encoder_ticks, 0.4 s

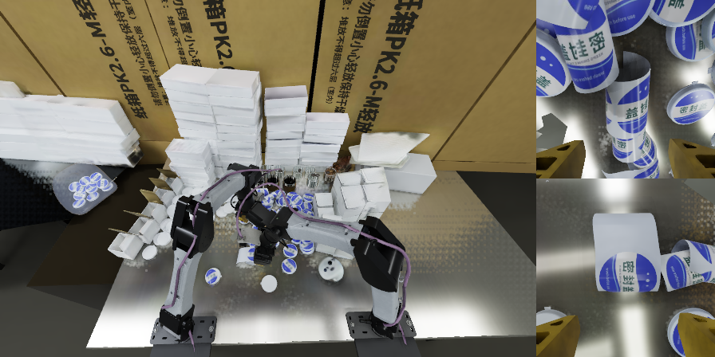R joints 55 111 84 -43 -11 -27, 224 67 80, 3 37 -93, 100 -10 -1, 64. L joints -26 130 113 -81 13 -8, 350 95 72, -21 -14 -97, -28 -94 20, 53. Camera -95 18 826, 66 1 -75, -2 -100 -3
2676,3311,3001,1553,1925,1740,64,1747,3525,3332,1132,2194,1957,53

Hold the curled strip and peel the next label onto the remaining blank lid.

2676,3311,3001,1551,1925,1740,64,1735,3519,3239,1223,2196,1949,53
